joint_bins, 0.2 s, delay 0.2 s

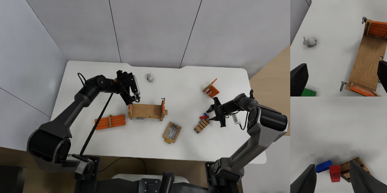R joints -20 112 -53 29 44 39, 294 -330 27, 0 35 -94, -99 -15 -6, 41. L joints -18 88 -65 -38 43 77, 342 95 237, 32 -57 -76, -93 -34 -14, 91. Camera -32 36 968, 42 1 -91, 4 -100 1

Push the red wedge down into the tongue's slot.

128 128 128 128 128 128 104 128 128 128 128 128 128 235
